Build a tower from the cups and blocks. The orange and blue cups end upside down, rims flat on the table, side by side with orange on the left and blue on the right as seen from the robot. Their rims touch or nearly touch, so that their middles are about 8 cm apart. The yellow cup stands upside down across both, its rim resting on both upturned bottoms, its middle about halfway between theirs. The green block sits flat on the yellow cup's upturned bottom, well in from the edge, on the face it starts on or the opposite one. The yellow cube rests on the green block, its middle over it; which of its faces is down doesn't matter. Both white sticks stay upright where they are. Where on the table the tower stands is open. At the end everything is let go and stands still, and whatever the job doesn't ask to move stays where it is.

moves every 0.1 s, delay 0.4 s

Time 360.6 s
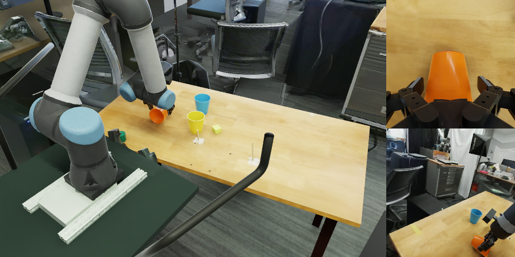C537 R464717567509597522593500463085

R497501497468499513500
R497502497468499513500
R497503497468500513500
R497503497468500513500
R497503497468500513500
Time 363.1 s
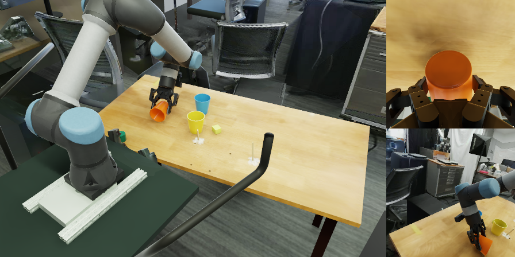C537 R463716567477579443593500463066

R500493520522499491490
R500493521523499491490
R500494519521499492490
R500495519521500491490
R500495519521500492490
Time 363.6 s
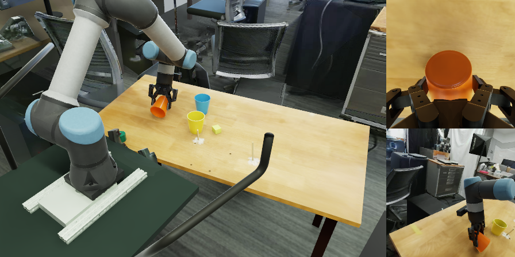C537 R464714572485591462593500463066

R500495519521500492490
R499496515516500494490
R499493516518500493490
R499490517521499492490
R499490516519499492490
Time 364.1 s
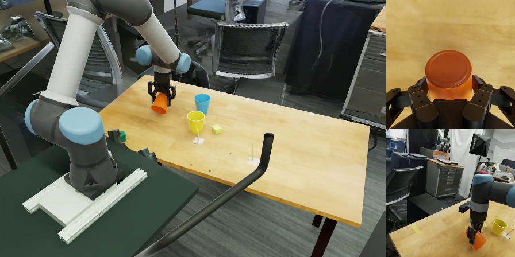C537 R464713578493598483593500463066

R500488518522499491490
R500486519523500490490
R500487517520500492490
R499487516520500492490
R499487515519500492490
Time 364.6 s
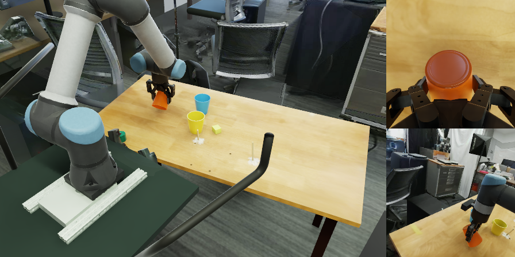C537 R464711583501600502593500463066

R499490511515500494490
R499493508510500496490
R498496504506500498490
R498499502503499499490
R498500500
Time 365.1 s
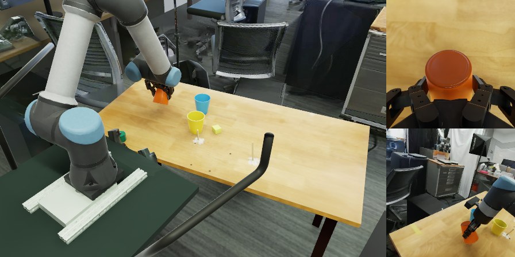C537 R465708588509597523593500463066

R498501500
R498501499
hold
hold
hold
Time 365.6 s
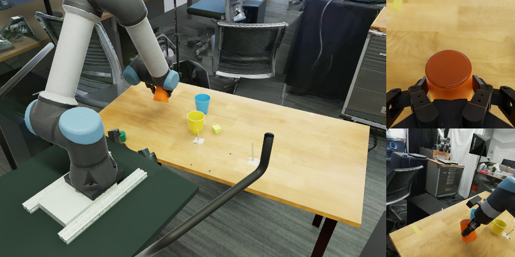C537 R465706589512595530593500463066

hold
R500501502504500498490
R501502504507501497490
R501504507514501494490
R501506510520501492490
R501510511524500491490
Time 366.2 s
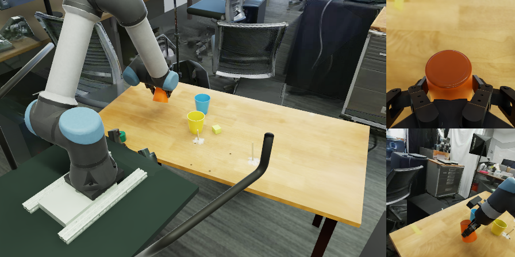C537 R464707589512595530593500464066

R501512512526500490490
R501514511525500490490
R501515510524500490490
R502517509522501491490
R502518508520501492490
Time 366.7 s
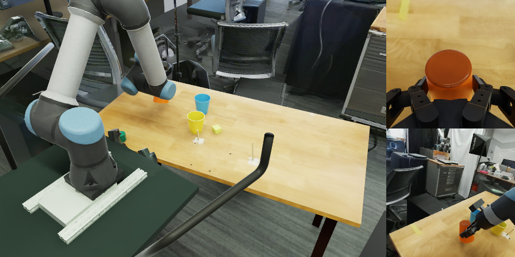C537 R464708592517588544593500463066

R502517506516501494490
R502515504512501495490
R503512503508500497490
R503509502505500498490
R503506502503500499490
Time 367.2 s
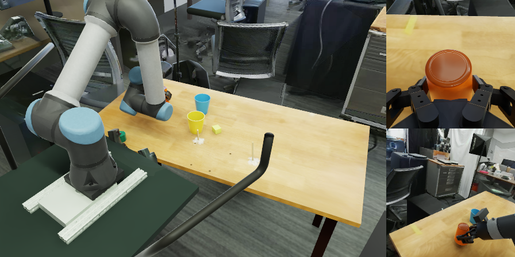C537 R464713595525573564593500464066

R503503501
R503502501501501500519
R503502500501501500519
R503498499500501500519
R502494497500501500519
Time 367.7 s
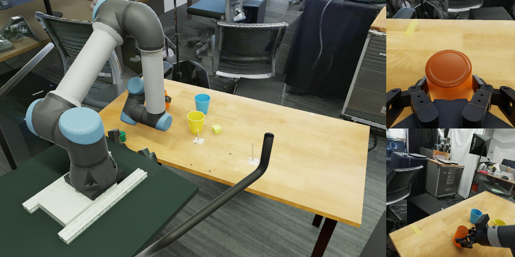C537 R464717596527566570593500464066

R501488496500501500516
R501482495
R501478494
R501475494
R501474494
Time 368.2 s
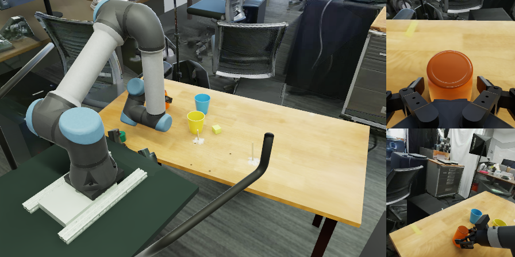C537 R464717595527566570593500464084

R501474494
R501478495
R501477495
R501477496
R501475496
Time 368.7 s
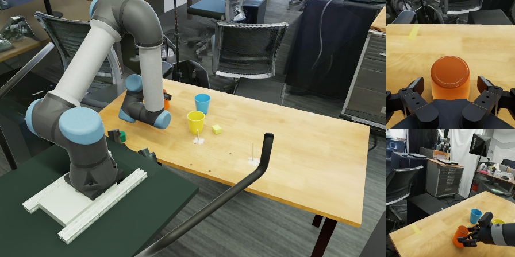C537 R463711594528566570593500463084

R501474496
R501473496
R501473495
R502477496
R502477496
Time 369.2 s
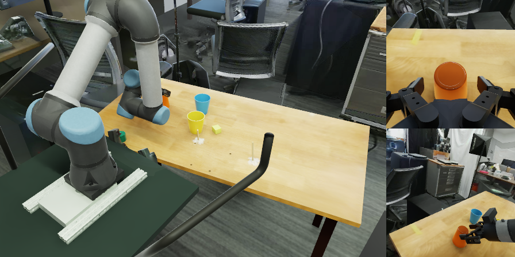C537 R462705592528566570593500463084

R502476496
R501475496
R501474496
R501473496
R501473496
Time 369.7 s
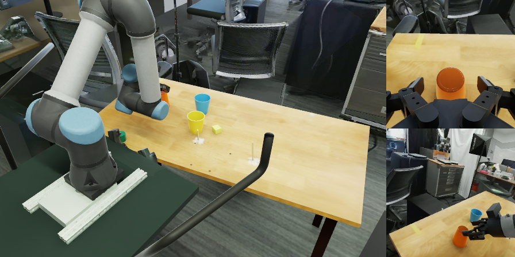C537 R462699591528566570593500463084

R502477497
R502480497
R502483498
R502487498
R502491499
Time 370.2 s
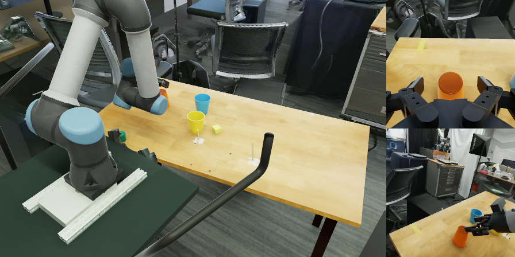C537 R461692590528566570593500463084

R502494499
R503495500
R503496500
R503497500
R503497500
